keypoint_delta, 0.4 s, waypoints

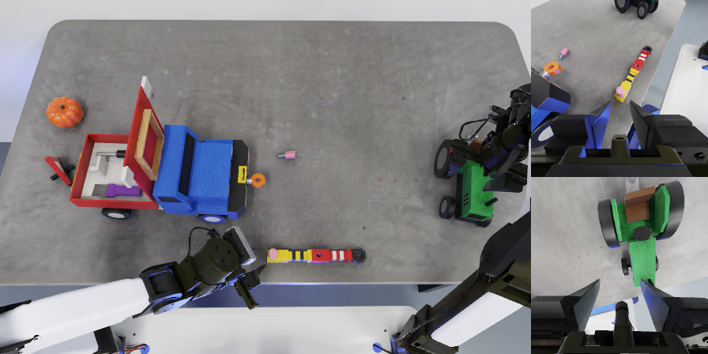R 418 697 304, -7 100 -5, 90 5 -43, 70. L -14 768 156, 60 72 35, 50 0 -87, 34. Camera 835, 1 91 41, 100 -1 0

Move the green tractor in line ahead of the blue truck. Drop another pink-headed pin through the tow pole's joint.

R547494520504505491525498524 L500499500499498506502498498
